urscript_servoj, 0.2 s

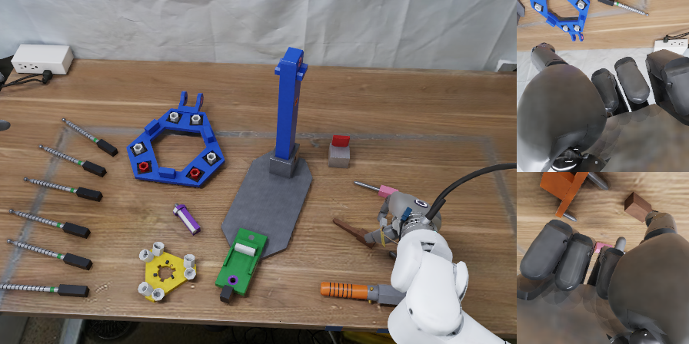R joints -52 -49 -40 -134 -42 -72 23, 486 -201 61, 15 21 -97, -82 57 0, 39, tips -32 -142 236, -30 -193 238, -7 -141 131, 15 -145 126, 32 -144 124. L joints 80 63 -37 -98 -6 -6 -32, 535 462 310, 32 -49 -81, 91 40 12, 88, tips -59 113 238, -60 214 237, -18 134 146, 1 139 144, 16 150 121. Camera 2 10 853, 61 3 -79, 5 -100 1
servoj([-0.9099, -0.8522, -0.7047, -2.3310, -0.7368, -1.2620, 0.4084]) # right
rq_move(150) # right
set_thumb([-0.032, -0.142, 0.236]) # right
set_index([-0.030, -0.193, 0.238]) # right
set_middle([-0.007, -0.141, 0.131]) # right
set_ring([0.015, -0.145, 0.126]) # right
set_little([0.032, -0.144, 0.124]) # right
servoj([1.3901, 1.0955, -0.6383, -1.7058, -0.1060, -0.1031, -0.5558]) # left
rq_move(18) # left
set_thumb([-0.059, 0.113, 0.238]) # left
set_index([-0.060, 0.214, 0.237]) # left
set_middle([-0.018, 0.134, 0.146]) # left
set_ring([0.001, 0.139, 0.144]) # left
set_little([0.016, 0.150, 0.121]) # left

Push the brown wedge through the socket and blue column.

servoj([-0.9221, -0.8408, -0.6936, -2.3166, -0.7303, -1.2496, 0.3938]) # right
rq_move(148) # right
rq_move(13) # left
set_index([-0.059, 0.214, 0.238]) # left
